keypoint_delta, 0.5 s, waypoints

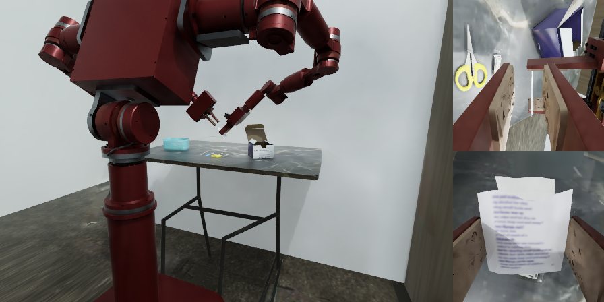R -11 112 1113, -67 71 19, 27 0 96, 45. L -55 71 1162, 66 72 -20, 69 -69 -21, 16. Camera 232, 0 18 98, 100 0 0

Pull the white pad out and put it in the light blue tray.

R503501500503500512498500490 L513518465498501498505496496
